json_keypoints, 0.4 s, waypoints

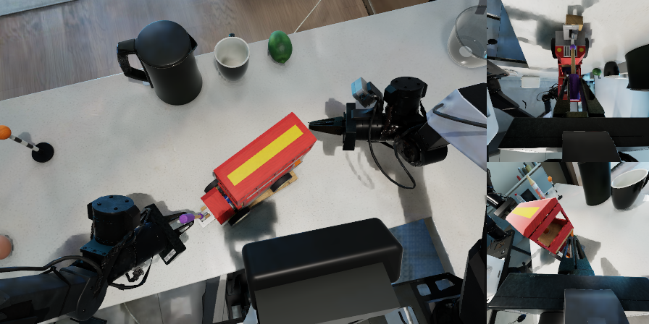R 398 -148 156, 28 92 -26, 79 -38 -49, 0. L 250 152 161, 32 -59 -74, 88 47 1, 16. Camera 169 52 816, 26 -5 -96, -18 -98 0
{"right": {"points": [364.2, -259.4, 186.5, 390.3, -144.7, 160.6, 406.0, -152.2, 150.9]}, "left": {"points": [210.9, 223.5, 249.5, 265.9, 160.7, 161.5, 233.8, 143.6, 161.1]}}

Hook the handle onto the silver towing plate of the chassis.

{"right": {"points": [364.1, -259.2, 186.4, 390.1, -144.5, 160.6, 405.8, -152.0, 150.8]}, "left": {"points": [205.5, 220.7, 248.3, 253.1, 151.6, 161.9, 235.4, 142.2, 162.0]}}
